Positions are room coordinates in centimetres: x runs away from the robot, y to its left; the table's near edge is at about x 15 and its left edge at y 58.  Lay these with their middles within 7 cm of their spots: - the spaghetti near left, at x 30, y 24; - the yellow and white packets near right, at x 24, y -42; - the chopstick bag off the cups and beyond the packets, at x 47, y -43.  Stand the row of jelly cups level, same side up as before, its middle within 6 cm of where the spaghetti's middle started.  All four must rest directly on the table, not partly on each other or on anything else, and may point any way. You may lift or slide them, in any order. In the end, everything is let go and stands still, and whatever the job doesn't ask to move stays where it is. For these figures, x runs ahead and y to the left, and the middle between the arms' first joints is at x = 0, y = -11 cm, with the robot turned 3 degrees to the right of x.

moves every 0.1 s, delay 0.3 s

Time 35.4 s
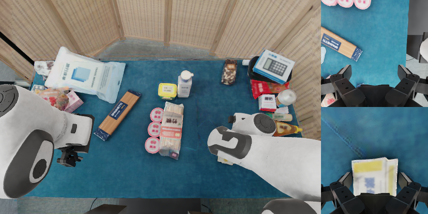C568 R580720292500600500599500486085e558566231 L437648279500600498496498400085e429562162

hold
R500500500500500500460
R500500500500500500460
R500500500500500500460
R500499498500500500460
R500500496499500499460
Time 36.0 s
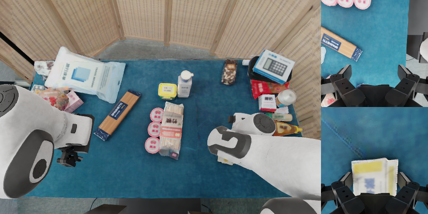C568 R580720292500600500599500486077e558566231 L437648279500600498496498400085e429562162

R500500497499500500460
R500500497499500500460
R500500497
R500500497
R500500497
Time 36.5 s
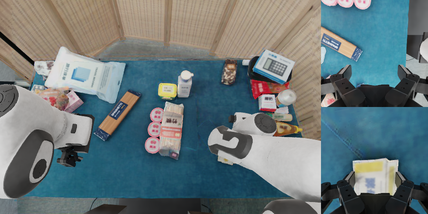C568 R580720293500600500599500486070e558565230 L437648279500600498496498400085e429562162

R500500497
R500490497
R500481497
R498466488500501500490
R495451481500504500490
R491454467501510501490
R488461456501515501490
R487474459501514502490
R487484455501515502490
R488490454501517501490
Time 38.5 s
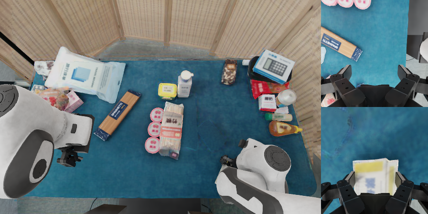C568 R578711263499600498589500455070e563555204 L437648279500600498496498400085e429562162

R499511503
R499509504
R498509504
R498509505
R499508506
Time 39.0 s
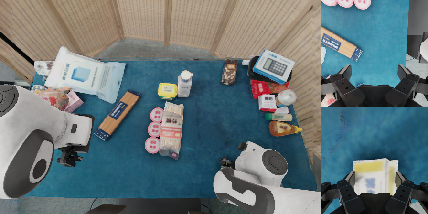C568 R578716262500600498588499452070e562557209 L437648279500600498496498400085e429562162

R500508506
R502505506
R504503506
R504501506
R504500506
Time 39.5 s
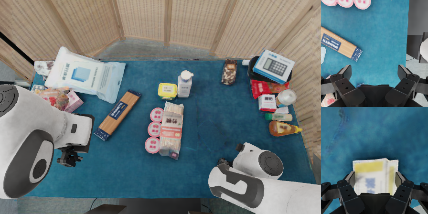C568 R577718261500600498588500453070e560558214 L437648279500600498496498400085e429562162

R503500506
R502500506
R502500505
R501500503
hold
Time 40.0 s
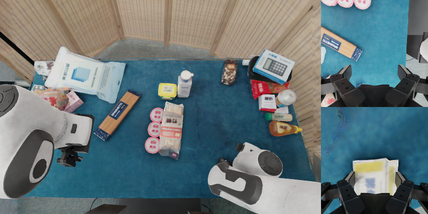C568 R577719262500600499588499453070e560558215 L437648279500600498496498400085e429562162

hold
hold
hold
R500500500500500500515 L501511510500493500500
R500500500500500500515 L503522520500486500500
R500500500500500500515 L503525521500486500500
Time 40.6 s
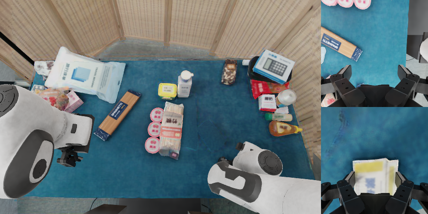C568 R577719263500600500588499453070e560559216 L437648279500600498496498400085e430562163

R500492500500500500509 L505533526500483500500
R500484500 L506538530500480500500
R499482500 L505533526500483500500
R495470498 L505535528500482500500
R492461496 L506536531500480500500
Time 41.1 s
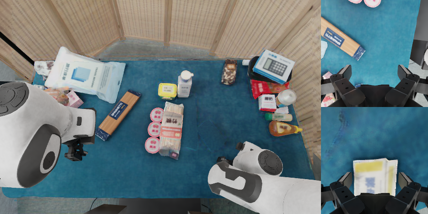C568 R578719263501600500589499454085e560558215 L438654284500600499510499400085e431559169

R491463495 L505529527500483500500
R493457494501502502500 L506530529499482499500
R495452492 L506531531500481499500
R495456490 L506529530500482499500
R495452490 L506533531500481499500
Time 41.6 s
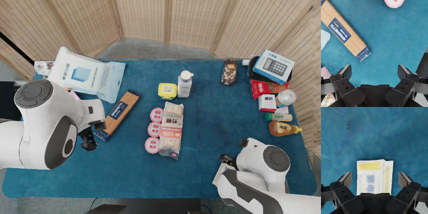C568 R579710265502600500589498454085e563555202 L439665292499600500531500405085e433555183

R494450490 L507536533500480499500
R494455489 L506533531500482499500
R496467490 L506536533499481499500
R498481491 L506538535499480500500
R499491490 L505533532499483500500
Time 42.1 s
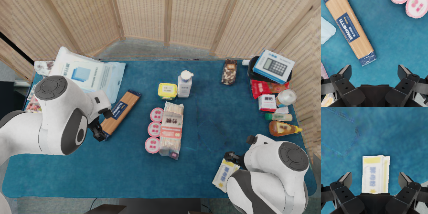C568 R578695265499600500589501454085e565555181 L440675301499600501551501414085e434554197

R499498490498501499500 L505536533499482500500
R499500489497501498500 L504539535500480500500
R499500490497501498500 L503533529500484501500
R499500492 L503536529500484501500
R499499495 L503537529500485501500
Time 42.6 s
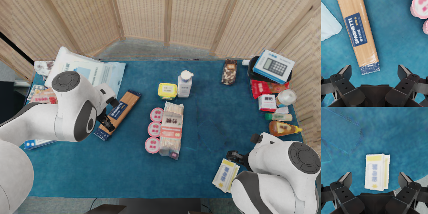C568 R578688265499600502589502454085e565556170 L442686310501600499569499428085e433556214

R498498497 L503533527501487500500
R499499499 L503533524500491500500
L502530521500494500500
L501527519501497501500
L500524517
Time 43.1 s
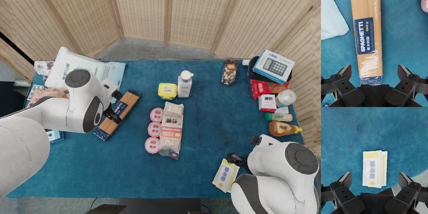C568 R578689263501600500588499453085e565557169 L443696318501600499581499442085e432560228

L500521515
L501518513
L501516512
L501515511
L501515511
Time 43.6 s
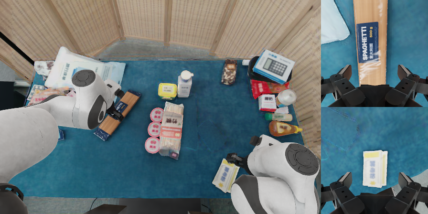C568 R577688263500600500588500453085e565557168 L443704322501600499583499444085e432563236

L501514510
Re505501500 L501512509
Re505501500 L501510508
L500508507
L500506506
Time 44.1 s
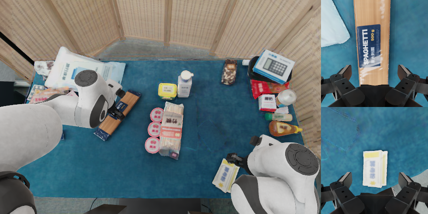C568 R577688263501600500588500453085e565557168 L443707324501600499583499444085e432565239

L500506506
L500506506
L500505505
L501504503
L500502502
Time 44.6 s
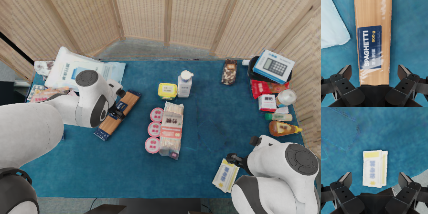C568 R577689263500600500588500453085e566557168 L443708325500600499583499444085e432566241

hold
hold
hold
hold
hold
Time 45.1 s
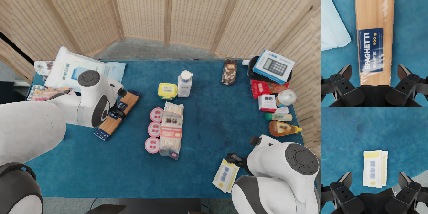C568 R577689263500600500588500453085e566557168 L444709326500600500583500445085e432567242

hold
L499505498
L499511497
L499516497
L499521497
L500517497
L500516498
L501514499
L500512500
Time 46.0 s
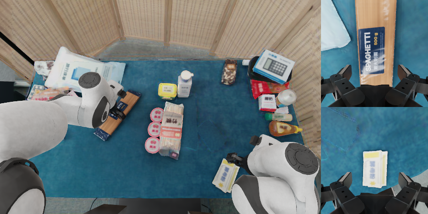C568 R578689263500600500588500453085e566557168 L443713326500600500583500444085e432568244

L500511500
L500511500
L500510501
L501510500
L501510500
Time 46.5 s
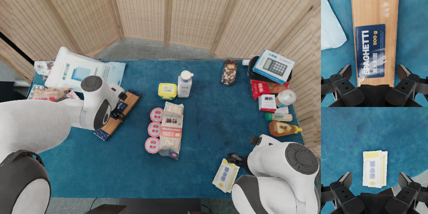C568 R578689263500600500588500453085e566557168 L443717325500600500583500444085e432571247

L501507501
L500505501
L500503502
L500502502
L500502502
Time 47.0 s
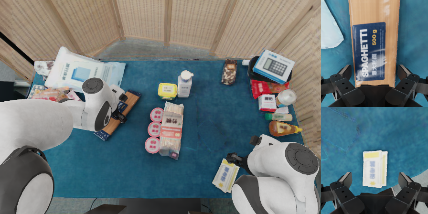C568 R578689263500600500588500453085e566557168 L443720325500600500583500444085e432572249

L500502501
L500502501
hold
hold
hold
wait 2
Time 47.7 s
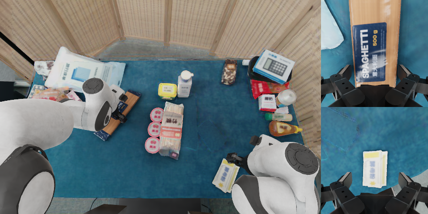C568 R578689263500600500588500453085e566557168 L443720325500600500583500444085e432572249

hold
L500500500500499500460
L500500500500499500460
L500500500500500500460
L500500500500500500460
L500500499499500500460
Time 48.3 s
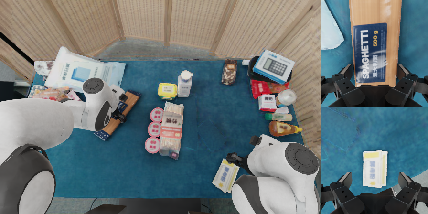C568 R578689263500600500588500453085e566557168 L443721325500600500583500445077e432572249

L500500499499500500460
L500500499499500500460
hold
hold
hold
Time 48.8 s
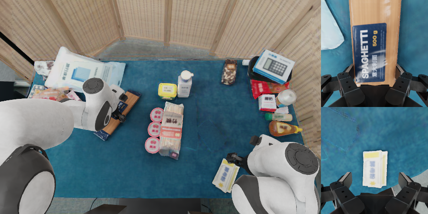C568 R578689263500600500588500453085e566557168 L443720325500600500583500445069e432572249

hold
L500491499
L500483499
L495476487
L490468475499501500490
L485462464
L483464451499503500490
L482468443499504499490
L484473439499505499490
L489478452500504499490
L489481455501505499490
L487483456502505498490
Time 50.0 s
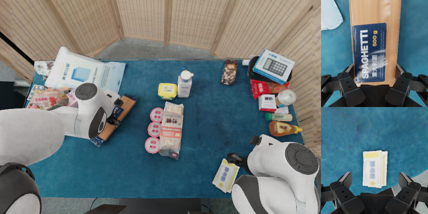C568 R578689263500600500588500453085e566557168 L439715315499600499583500444069e431566241

L484484452502505498490
L486485462502504498490
L481485462503505499490
L477485463503505499490
L471486460503505499490
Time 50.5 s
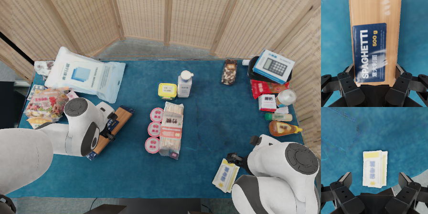C568 R578689263500600500588500453085e566557168 L434714300499600497581499441069e430561231

L476487468503504499490
L472487469503504499490
L468488470503505500490
L463489469502505500490
L471490475502504500490
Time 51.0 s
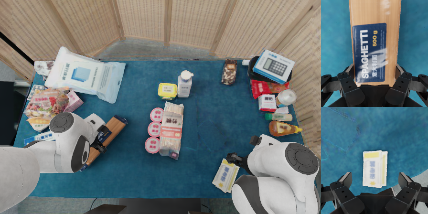C568 R578689263500600500588500453085e566557168 L426713288500600497578499438069e429558224

L469491475502505500490
L467493474503506500490
L465494473503506500490
L471494476503505500490
L476498478502504500490
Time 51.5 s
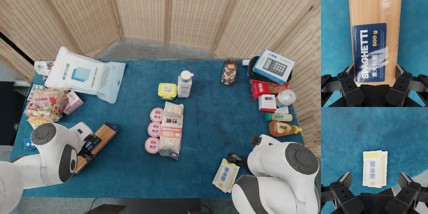C568 R578689263500600500588500453085e566557168 L415713280500600497576499435069e427557219

L483501482502504500490
L486504484502504500490
L489504487502503500490
L492507490502503500490
L495508493
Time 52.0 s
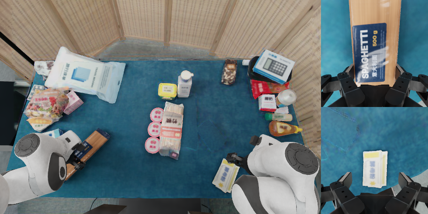C568 R578689263500600500588500453085e566557168 L405714273500600498574499433069e424557218

L497509495
L498507496
L498507496
L498506498
L499505499
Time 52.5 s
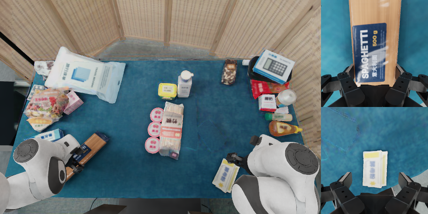C568 R578688263500600500588500453085e566557168 L404717271499600499574500432069e423558221

L499504499
L499502500
hold
hold
hold
